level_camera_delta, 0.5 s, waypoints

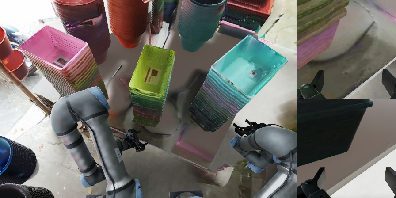R 638 1130 436, -27 50 82, 95 0 31, 88. L -12 1149 330, 66 64 41, 53 0 -85, 87. Camera 1188, 2 88 47, 100 -2 0

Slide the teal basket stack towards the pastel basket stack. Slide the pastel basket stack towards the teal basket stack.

R508528533501499501500 L541507494504502493500
